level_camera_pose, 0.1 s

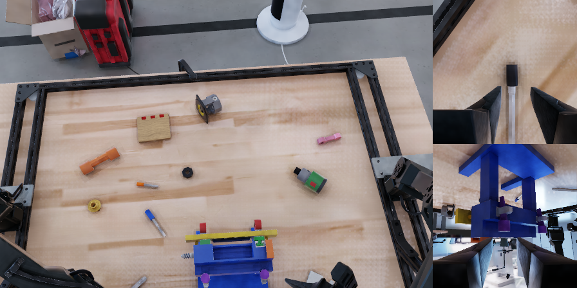R 117 736 64, -64 53 55, -66 -2 -75, 27. L -268 851 14, -21 96 -18, -67 -1 74, 31. Camera 904, -1 90 44, 100 1 0
R529684266436553555434498425027 L433713253479596482433499574031

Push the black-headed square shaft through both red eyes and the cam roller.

R529684266436553555434498425028 L433713254479596482433499574030
